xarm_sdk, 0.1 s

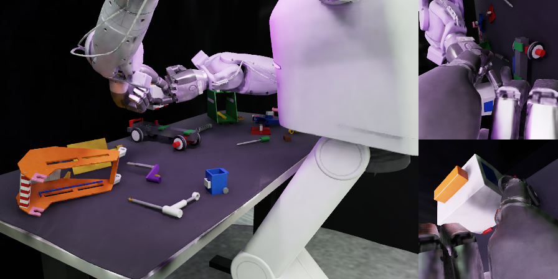R 571 21 171, 100 3 -8, 4 -100 8, 74, tips -49 -53 203, -48 -140 201, -18 -75 99, 1 -78 91, 19 -87 80. L 433 158 183, -39 -81 -44, 74 1 -67, 20, tips -42 81 195, -40 108 195, -17 75 101, 3 76 93, 21 82 84. Camera -227 922 338, 54 -80 -26, -83 -56 0
right.set_servo_cartesian([570.6, 20.9, 171.3, 136.7, -83.4, 45.4])
right.set_gripper_position(672)
right.move_thumb(-48.7, -52.6, 202.9)
right.move_index(-48.4, -140.4, 201.3)
right.move_middle(-17.5, -74.8, 99.2)
right.move_ring(1.1, -78.4, 90.6)
right.move_little(19.3, -86.8, 80.0)
left.set_servo_cartesian([433.5, 158.2, 182.6, -123.3, 36.5, 132.9])
left.set_gripper_position(181)
left.move_thumb(-41.6, 81.1, 195.2)
left.move_index(-40.0, 108.4, 195.0)
left.move_middle(-16.6, 74.7, 100.7)
left.move_ring(2.8, 75.6, 92.7)
left.move_little(20.6, 82.5, 84.1)

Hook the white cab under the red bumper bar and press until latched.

right.set_servo_cartesian([575.5, 15.6, 160.1, 159.0, -81.9, 22.7])
right.set_gripper_position(289)
right.move_thumb(-48.7, -52.5, 202.9)
right.move_index(-48.4, -140.3, 201.4)
left.set_servo_cartesian([433.5, 158.1, 182.4, -123.4, 36.5, 132.9])
left.set_gripper_position(197)
left.move_thumb(-41.4, 81.6, 194.9)
left.move_index(-39.8, 107.7, 194.7)
